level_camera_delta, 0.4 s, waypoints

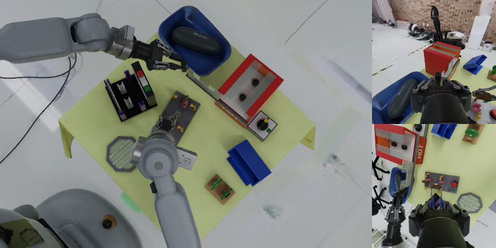R -67 1228 270, -3 89 45, -39 40 -83, 35. L -7 1268 468, 84 53 -10, -12 0 -99, 19. Camera 1448, 0 98 22, 100 0 0

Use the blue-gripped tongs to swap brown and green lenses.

R494509503499506510490 L500500500500499500494
